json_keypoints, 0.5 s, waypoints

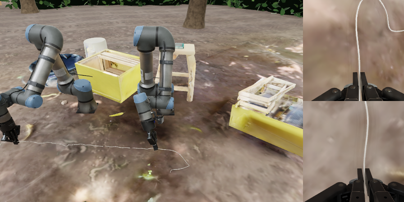R 412 -606 43, -1 0 -100, -100 5 1, 6. L 456 225 48, 48 30 -82, 88 -22 43, 5. Camera 1219 207 854, -84 -1 -54, -1 100 0
{"right": {"points": [412.9, -606.2, 163.2, 425.0, -606.4, 43.1, 399.1, -605.0, 43.3]}, "left": {"points": [399.1, 188.7, 147.1, 467.5, 222.4, 53.6, 445.2, 228.0, 42.7]}}

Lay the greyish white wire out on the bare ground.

{"right": {"points": [412.7, -606.1, 163.1, 421.9, -606.2, 43.0, 402.0, -605.2, 43.2]}, "left": {"points": [398.3, 187.8, 149.0, 474.7, 219.7, 59.5, 436.1, 229.3, 40.7]}}
